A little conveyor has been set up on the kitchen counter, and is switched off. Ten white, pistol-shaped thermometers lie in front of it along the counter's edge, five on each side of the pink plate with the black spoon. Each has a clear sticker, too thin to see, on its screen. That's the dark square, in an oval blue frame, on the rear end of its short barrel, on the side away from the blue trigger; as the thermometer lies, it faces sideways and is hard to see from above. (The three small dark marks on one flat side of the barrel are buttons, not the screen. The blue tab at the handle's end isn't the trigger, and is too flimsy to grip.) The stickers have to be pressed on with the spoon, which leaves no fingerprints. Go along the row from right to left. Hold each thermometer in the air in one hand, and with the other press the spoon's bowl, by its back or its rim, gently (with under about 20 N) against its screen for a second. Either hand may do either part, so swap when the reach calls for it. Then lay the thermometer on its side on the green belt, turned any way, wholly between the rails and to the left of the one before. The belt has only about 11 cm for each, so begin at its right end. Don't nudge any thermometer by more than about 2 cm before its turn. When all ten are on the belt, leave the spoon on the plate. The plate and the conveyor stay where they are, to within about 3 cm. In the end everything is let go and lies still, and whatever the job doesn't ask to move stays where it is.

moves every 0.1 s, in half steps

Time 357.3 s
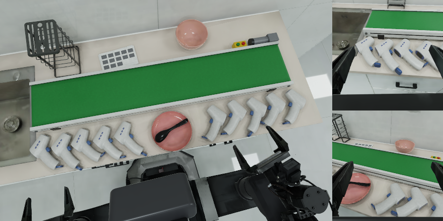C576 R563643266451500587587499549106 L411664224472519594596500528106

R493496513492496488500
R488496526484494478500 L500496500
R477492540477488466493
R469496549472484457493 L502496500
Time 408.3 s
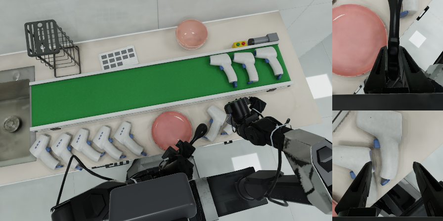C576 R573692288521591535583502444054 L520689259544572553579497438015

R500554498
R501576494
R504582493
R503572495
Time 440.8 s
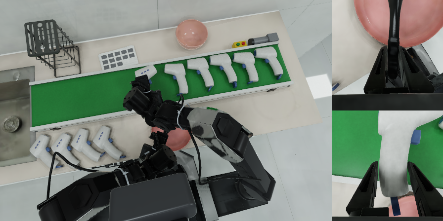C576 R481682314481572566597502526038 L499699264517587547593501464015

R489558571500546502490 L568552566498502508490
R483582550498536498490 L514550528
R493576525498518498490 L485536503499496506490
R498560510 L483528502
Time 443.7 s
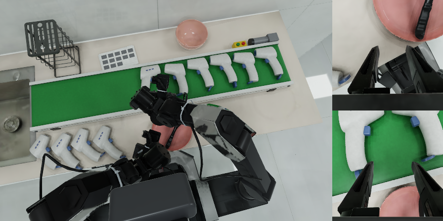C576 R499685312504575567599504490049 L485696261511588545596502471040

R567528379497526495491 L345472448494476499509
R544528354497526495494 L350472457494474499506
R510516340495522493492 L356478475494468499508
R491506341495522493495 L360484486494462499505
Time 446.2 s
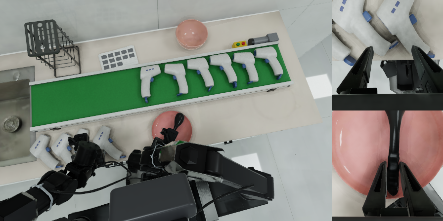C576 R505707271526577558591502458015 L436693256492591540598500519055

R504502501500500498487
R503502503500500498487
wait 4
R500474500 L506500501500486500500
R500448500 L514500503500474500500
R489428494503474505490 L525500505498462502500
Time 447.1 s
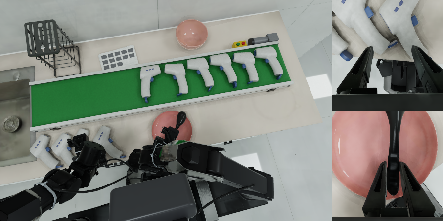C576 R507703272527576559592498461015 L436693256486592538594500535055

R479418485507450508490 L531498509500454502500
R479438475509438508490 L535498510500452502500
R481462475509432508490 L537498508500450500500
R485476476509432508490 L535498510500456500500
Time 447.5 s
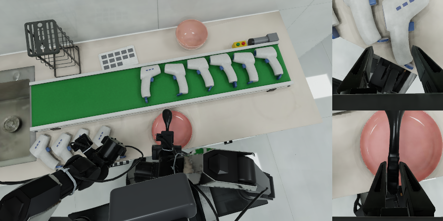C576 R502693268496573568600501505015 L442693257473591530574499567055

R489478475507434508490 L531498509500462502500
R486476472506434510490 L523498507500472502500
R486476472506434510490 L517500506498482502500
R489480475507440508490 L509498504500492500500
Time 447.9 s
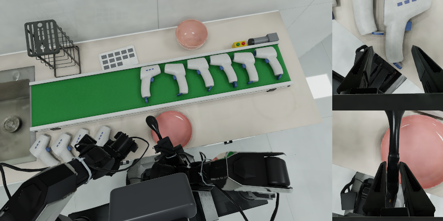C576 R498690263462569561586501552015 L445693258467591524560500580055

R490482479505446507490 L505498503
R493486486503460505490
R495488493503474505490
R497492495501488504490
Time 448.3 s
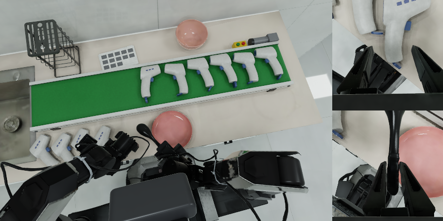C576 R497688260446567551569500572015 L446693258467591524560501580055

R500494498
R500496500
R498496500
R498496500
R498496500
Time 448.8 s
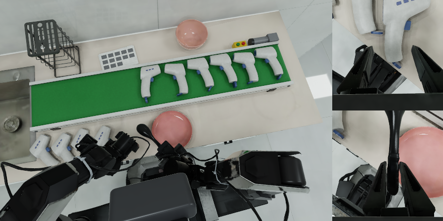C576 R497687260445567551569501573015 L446693258467591524560500580055

hold
hold
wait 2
L501526504
L505552507500502500500
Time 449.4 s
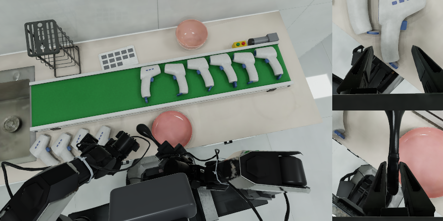C576 R497687260445567551569501573015 L447695259469591526560498580055

L500574500
L497580497495502503500
L495568495
L493556494
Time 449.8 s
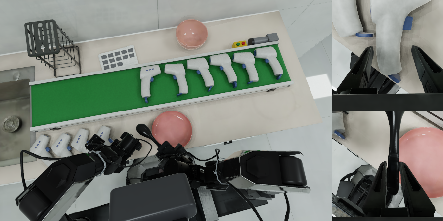C576 R497687260445567551569501573015 L447707260468591526562499579055

L495538495
L495526495
L497514495498500502460
L495508497498500502460
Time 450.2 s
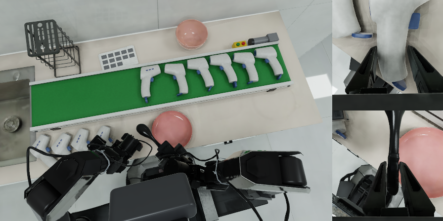C576 R497687260445567551569501573015 L447712259468591525562500579040

L497504497500500500460
L497504497500498500463
L497504497498498500463
L497504497498498500463
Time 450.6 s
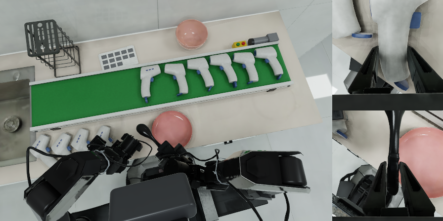C576 R497687260445567551569501573015 L447712259468591526562499579038

L496504499
L496504499
L496504499
L497504497
L496502499
L496502499
L496504499
L498504500
L502482498
L508462500
L517434508
L527412518505496497490
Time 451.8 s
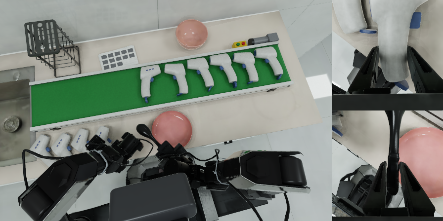C576 R497687260445567551569501573015 L448705258467592522560503580038

R482500478 L504412546504470491490
R465498454500498500490 L480418573501446484490
R425500431500494498490 L473432586499434484490
R398502425500494498490 L484442583499436484490
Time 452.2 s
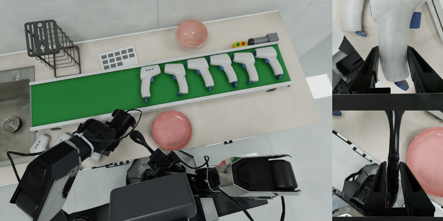C576 R488687252445567550569502573015 L445690270469595510528499596038

R365506432 L505458560499446485490
R351506443 L517464545501454488490
R354506465 L524474523500470490490
R366502477 L521482515502480492490
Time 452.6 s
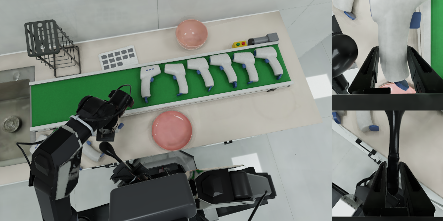C576 R465687244444567549567502574015 L448685277475597501500499600038

R410502501502502500490 L511490504500490498490
R447500519 L505494503
R482502519 L502496500
R494500511 L502496500
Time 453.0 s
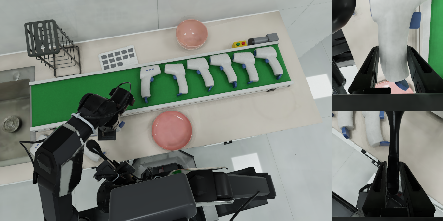C576 R452687245444566550568502573015 L449685278476597499496500600038

L502494500
L502494500
L502496500
hold
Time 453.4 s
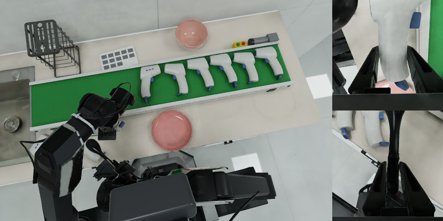C576 R452687246445566550568502573015 L449684278476597500496499600038

hold
R503506505
R506512511
R505510513
R504508517
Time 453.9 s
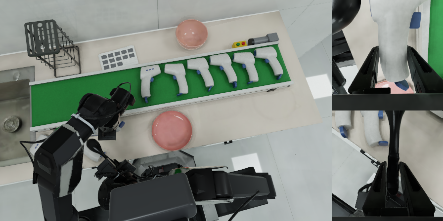C576 R452688246444566550568501574015 L449684278476597500496499600038

R502502517
R503502515
R502502519
R501502525
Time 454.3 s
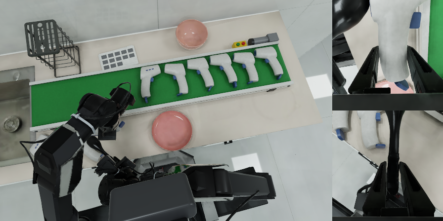C576 R452688249444566550567501574015 L449684278476597500496499600038

R502502519
R504500511
R504502509
R504502509
R504502509
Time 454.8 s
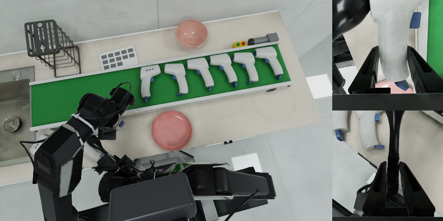C576 R452688250444567549567502574015 L449684278476597500496499600038

R502502509
R502500509
R502500509
R503500507
R501500506
R501500504
R501498504
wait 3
R503498486
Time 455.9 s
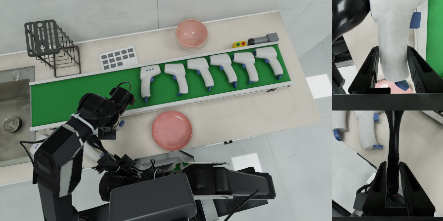C576 R452689251444567549567502574015 L449684278476597501496498600038

R507498469
R507500457
R507500450
R528502467497492495490 L499502522504518501490
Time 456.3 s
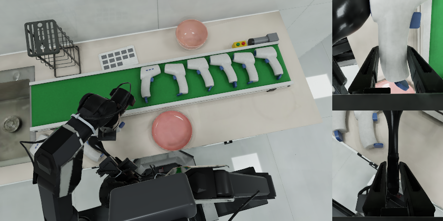C576 R455688248446566552570501571015 L449684277476597499499500600038

R550500486493486492490 L500504537505536503490
R578494507491482492490 L502506556507554504490
R596490521491480494490 L504506568509566506490
R598492521491482494490 L502506576511568506490
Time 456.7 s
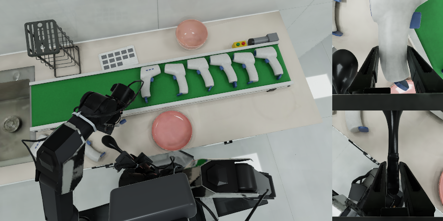C576 R470687252445570545564501577015 L450685287475596512540499591038

R588492517491484494490 L502506574511568506490
R564494508493486494490 L502504574511566504490
R547496502495488497490 L500504574509568504490
R521498490496490499490 L499506571509568506490
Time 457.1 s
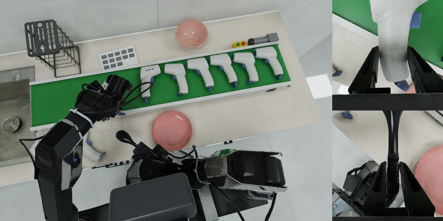C576 R482686257445573540561502580015 L450686300482594528581498559038

R508504483496492499490 L499506571511566506490
R496502481498492500490 L503508572509566506490
R496504481498492500490 L501510572509568506490
R496504481498492500490 L502528566509556504490
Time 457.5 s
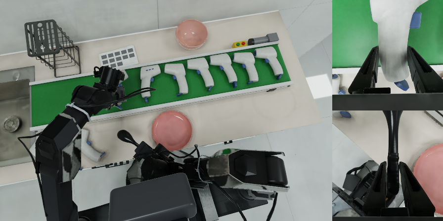C576 R482686257444573540560502580015 L451689312494593537599502512038

R496504481498492498490 L502546558510544502490
R497504485498494498490 L503550533506524501490
R496500489 L501548515
R499500494 L501534504
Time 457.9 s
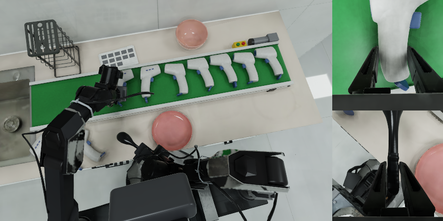C576 R482686256444573538559502581015 L452698317499592539600502497038

R499500496 L503520507
L502506509502500498523
L500500508502500498523
L501498506504500499520
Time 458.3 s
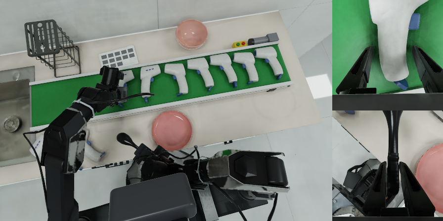C576 R482686255444573538558502581015 L452700318499592539600502497057

L499500506
L499500504
L499498506
L499498506
hold
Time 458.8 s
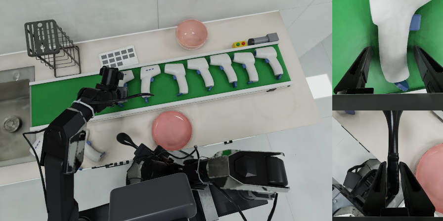C576 R482686255444573538558502581015 L452700318500592540600502497059

hold
hold
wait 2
L500476500
L500454500
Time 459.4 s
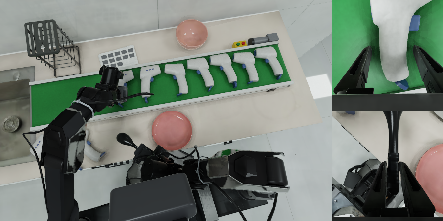C576 R482686255444573538558502581015 L452698318499592540600502497059

L485444466500482500500
L470448432502466498500
L456472390500456500500
L448496372498450500500
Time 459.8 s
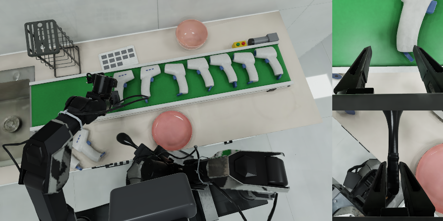C576 R482686255444573538558502581015 L444689305490591541597500525059

L444510361494448501500
L442512363496446501500
L444510363498448500500
L444508363498448500500
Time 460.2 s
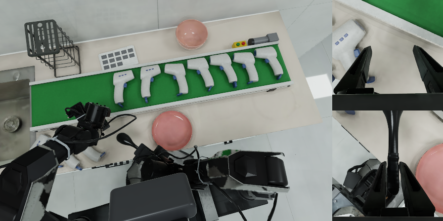C576 R482686255444573538558502581015 L433691279475591533579500561059

L449506376496452499500
L454506390496458501500
L465504417498470502500
L475504437498478502500
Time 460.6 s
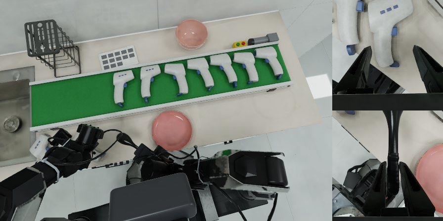C576 R482686255444573538558502581015 L425692261467591524560500580059

L489502467500488500500
L497502487
L499502496
hold
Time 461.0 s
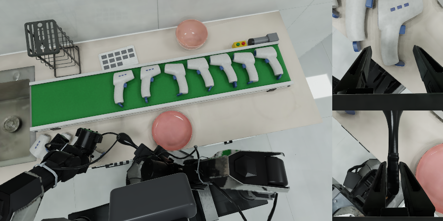C576 R482686255444573538558502581015 L423692258467591523557500582059

hold
L499528496
L497554495
L496576489
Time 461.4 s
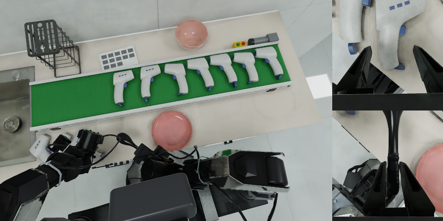C576 R482686255444573538558502581015 L424698258467591525557498582059

L496582489
L496570491
L496558491
L497538495
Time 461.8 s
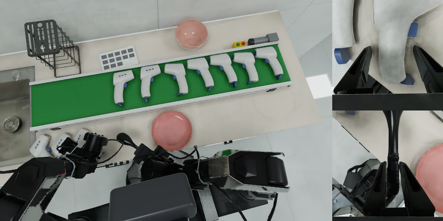C576 R482686255444573538558502581015 L423710258466591524557499582059

L499526496
L498514498498502500460
L499506496498502500460
L498502498498500500460
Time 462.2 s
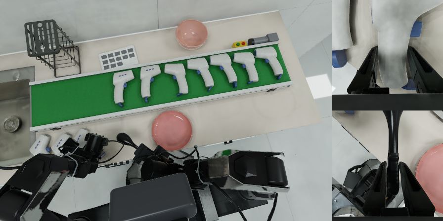C576 R482686255444573538558502581015 L423712257467591524558499582039

L498502498498500502462
L498502498500500500462
L499502496498500500462
hold
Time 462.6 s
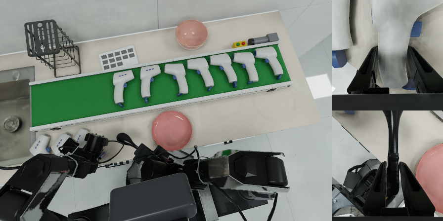C576 R482686255444573538558502581015 L423712257467591524558499582039

hold
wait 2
L498472500
L500444500
R483500484 L500412520504492499490
